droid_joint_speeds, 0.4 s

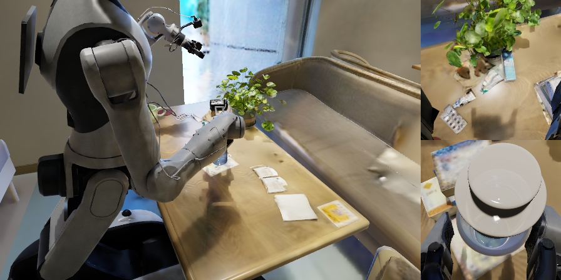R joints -74 -69 63 -100 -62 -41 43, 398 11 154, 29 80 -53, 94 -34 0, 80. L joints 81 -51 -112 -126 35 -3 -74, 459 345 395, 80 -22 -56, -27 -96 0, 120. Camera -57 -898 720, 35 78 -51, 91 -41 0

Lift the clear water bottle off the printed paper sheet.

[0.01, 0.01, -0.01, 0.00, 0.02, 0.02, 0.00, 0.58, 0.00, 0.00, 0.00, 0.00, 0.00, 0.00, 0.00, 0.00]
